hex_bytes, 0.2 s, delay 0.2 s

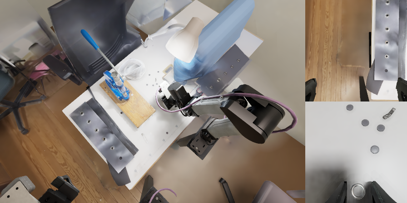R 59 746 279, -47 75 47, 71 1 70, 26. L -278 449 -118, -37 87 32, 68 1 74, 90. Camera 762, 0 95 31, 100 0 0

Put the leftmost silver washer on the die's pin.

7F87FC8067ED8057FDB9C800800800800800800000
